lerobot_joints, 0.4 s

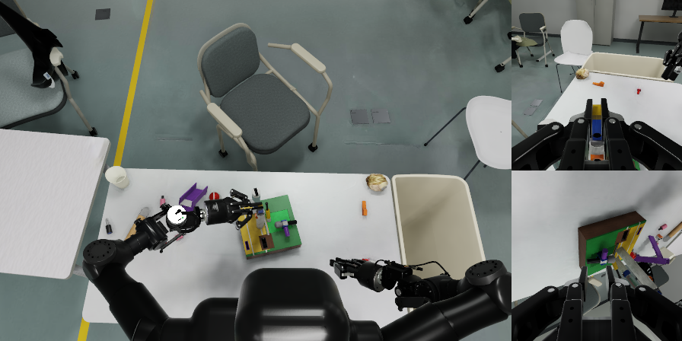R joints 85 -64 -59 118 -68 -22 10, 239 -215 202, 37 59 -72, -33 81 49, 24. L joints -57 38 -10 -83 -65 -12 30, 384 44 289, 26 -93 -25, -96 -27 0, 12. Camera 28 29 1372, 41 3 -91, 6 -100 0
{"right_j1.pos": 85.0, "right_j2.pos": -64.3, "right_j3.pos": -59.4, "right_j4.pos": 117.9, "right_j5.pos": -68.0, "right_j6.pos": -21.7, "right_j7.pos": 10.4, "right_grip.pos": 28, "left_j1.pos": -57.0, "left_j2.pos": 37.9, "left_j3.pos": -9.8, "left_j4.pos": -83.5, "left_j5.pos": -65.2, "left_j6.pos": -12.0, "left_j7.pos": 30.1, "left_grip.pos": 14}

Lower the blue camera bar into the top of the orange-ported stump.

{"right_j1.pos": 85.0, "right_j2.pos": -64.3, "right_j3.pos": -59.4, "right_j4.pos": 117.9, "right_j5.pos": -68.0, "right_j6.pos": -21.7, "right_j7.pos": 10.4, "right_grip.pos": 27, "left_j1.pos": -56.5, "left_j2.pos": 36.1, "left_j3.pos": -6.9, "left_j4.pos": -80.4, "left_j5.pos": -65.1, "left_j6.pos": -15.5, "left_j7.pos": 30.1, "left_grip.pos": 0}
